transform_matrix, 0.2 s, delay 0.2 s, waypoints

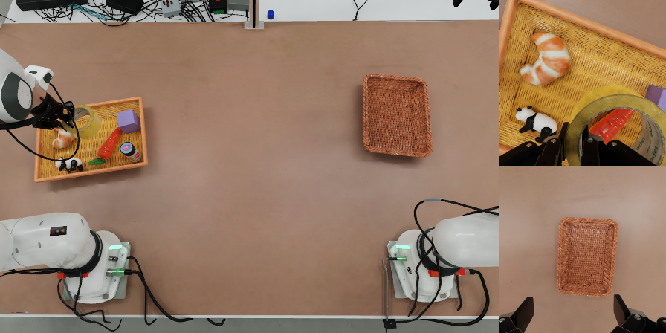R 541 -519 487, -2 6 -100, -5 -100 -6, 89. L 395 636 161, 0 0 -100, 52 -85 0, 19. Camera -71 22 1042, 34 1 -94, 0 -100 -1
right matrix: 0.999 -0.050 -0.020 0.541 -0.049 -0.997 0.058 -0.519 -0.023 -0.057 -0.998 0.487; gripper: 0.089
left matrix: 0.855 0.519 0.003 0.395 0.519 -0.855 0.001 0.636 0.003 0.000 -1.000 0.161; gripper: 0.019

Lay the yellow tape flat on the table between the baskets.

left matrix: 0.856 0.518 0.000 0.405 0.518 -0.856 0.004 0.586 0.003 -0.003 -1.000 0.161; gripper: 0.000
